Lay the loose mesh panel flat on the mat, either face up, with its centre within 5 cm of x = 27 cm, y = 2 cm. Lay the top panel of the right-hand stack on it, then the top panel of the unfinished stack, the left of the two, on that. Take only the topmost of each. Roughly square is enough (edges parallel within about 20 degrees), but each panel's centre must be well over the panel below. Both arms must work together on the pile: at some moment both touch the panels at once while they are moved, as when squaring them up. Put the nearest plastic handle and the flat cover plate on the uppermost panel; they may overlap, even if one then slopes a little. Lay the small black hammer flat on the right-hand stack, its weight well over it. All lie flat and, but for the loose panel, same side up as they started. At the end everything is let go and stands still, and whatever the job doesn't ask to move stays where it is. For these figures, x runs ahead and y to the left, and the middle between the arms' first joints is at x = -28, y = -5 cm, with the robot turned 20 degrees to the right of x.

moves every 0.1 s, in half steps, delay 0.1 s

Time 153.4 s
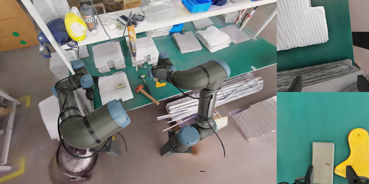C558 R551752455501600501514501401054 L406718383503598482519482403087

R511502506
hold
hold
hold
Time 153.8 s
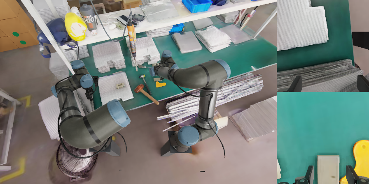C558 R555753457500600500512500401054 L406718383503598482519482403087

R500502500
R500504500
R500506500
R500508500
R500508500
R500508500
R500506500
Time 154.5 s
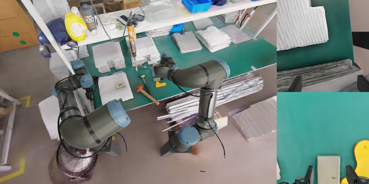C558 R555754457500600500512500401054 L406718383503598482519482403087

R502506500
R502506500
R500508500
R500508500
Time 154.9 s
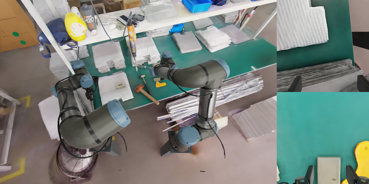C558 R555755457500600500512500401054 L406718383503598482519482403087

R500508500
R500506500
R500506500
R500506500500502500500
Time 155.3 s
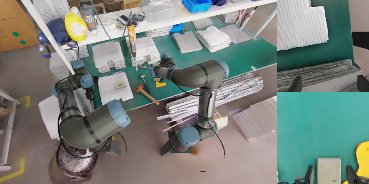C558 R555756457500600500512500401054 L406718383503598482519482403087

R500506500
R500506500
R500508500
R500508500
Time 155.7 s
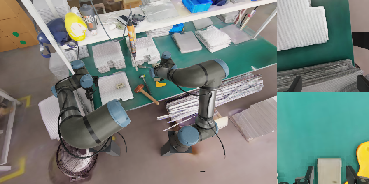C558 R555756458500600500511500401054 L406718383503598482519482403087

R500508500
R500506502
R500506500
R500506500
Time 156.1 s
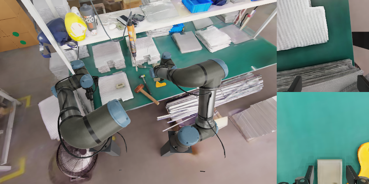C558 R555758458500600500511500401054 L406718383503598482519482403087

R500506502
R500506500
R500506500
R500504500
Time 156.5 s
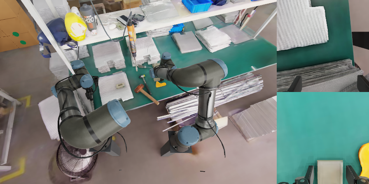C558 R555759458500600500511500401054 L406718383503598482519482403087

R500506500
R500506500
R500506500
R500506500
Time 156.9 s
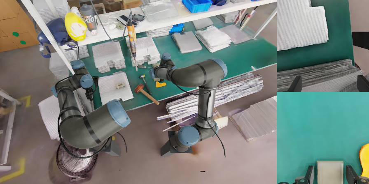C558 R555759458500600500511500401054 L406718383503598482519482403087

R500506500
R502506500
R502506500
R500506500
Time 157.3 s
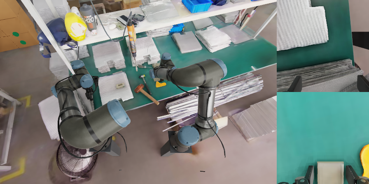C558 R555760458500600500511500401054 L406718383503598482519482403087

R500506500
R500506498
R500500500
hold
R500498500
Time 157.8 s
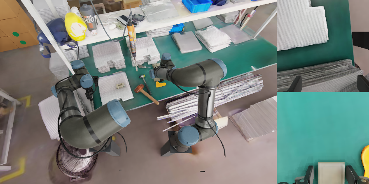C558 R555760458500600500511500401054 L406718383503598482519482403087

hold
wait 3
R500496500
R500494498
R500496498500500500460
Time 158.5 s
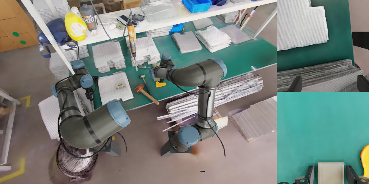C558 R555760458500600500511500401054 L406718383503598482519482403087

R500498500500500500460
R500500500500500500460
R500498500500500500460
R500468500500500500460
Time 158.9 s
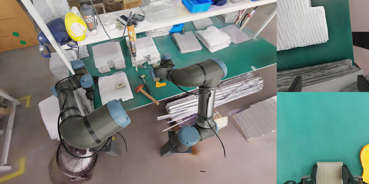C558 R555759458500600500511500401040 L406718383503598482519482403087

R500436500500500500460
R503406474
R505400448
R503432454
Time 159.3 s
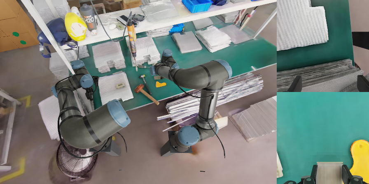C558 R555748455500600500511500401040 L406718383503598482519482403087

R500472482
hold
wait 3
R486498491502498498490
R446494466506492493490
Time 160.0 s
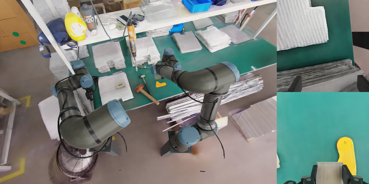C558 R555742451500600500511500401041 L406718383503598482519482403087

R396486430511482488490
R358478397517474485490
R347476370521468486490
R352476355525466489490
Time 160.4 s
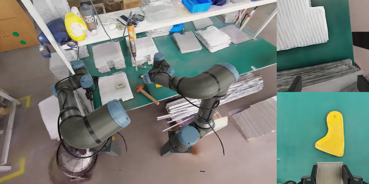C558 R533739434508599510526508404041 L406718383503598482519482403087

R373480351526466491490
R399482365526470495490
R428488393521476498490
R459492432515486499490
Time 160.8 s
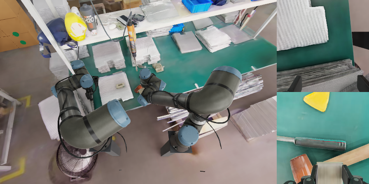C558 R514737412509596525543519412041 L406718383503598482519482403087

R484496470506494499490
R497498493
hold
hold
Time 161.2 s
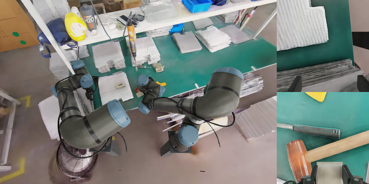C558 R511736405508595530547523415041 L406718383503598482519482403087

hold
R483500503498500502490
R444504513491502504490
R391514524484506507490
R346528534476510507490
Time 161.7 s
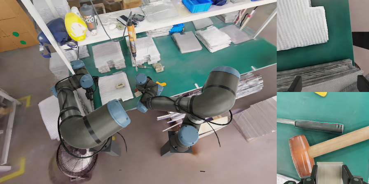C558 R504736407506596527546521414041 L406718383503598482519482403087

R321542535472512508490
R317552536470514508490
R336558532472514508490
R370556524476512507490
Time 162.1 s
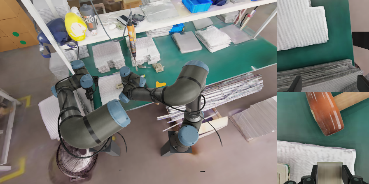C558 R472744413502600509538508408041 L406718383503598482519482403087

R418540514485508505490
R464520507494504501490
R491504502
hold
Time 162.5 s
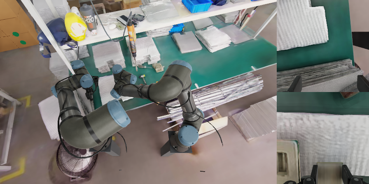C558 R458750416500600500534500406041 L406718383503598482519482403087

hold
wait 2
R500512498
R500520500
R500522500
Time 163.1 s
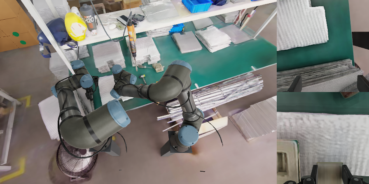C558 R458751416500600500534500406041 L406718383503598482519482403087

R502516500
R502510498500500500514
R502506498500500500513
R500502500500500500513
